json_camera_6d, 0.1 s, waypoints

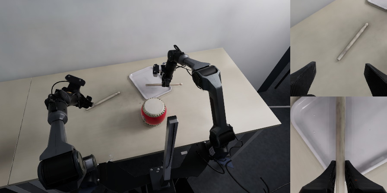R 115 -79 1137, -18 64 75, 5 -76 65, 14. L -304 1 861, -1 -7 100, 93 37 4, 80. Camera 895, 0 -63 -78
{"right": {"position": [0.115, -0.079, 1.137], "rotation": [-0.983, -0.153, -0.101, 0.051, -0.757, 0.651], "gripper": 0.014}, "left": {"position": [-0.304, 0.001, 0.861], "rotation": [0.371, -0.927, -0.058, 0.929, 0.369, 0.037], "gripper": 0.080}}

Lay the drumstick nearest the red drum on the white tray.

{"right": {"position": [0.101, -0.097, 1.141], "rotation": [-0.951, -0.307, 0.037, 0.266, -0.750, 0.606], "gripper": 0.000}, "left": {"position": [-0.306, -0.011, 0.899], "rotation": [0.490, -0.871, 0.032, 0.866, 0.482, -0.130], "gripper": 0.080}}
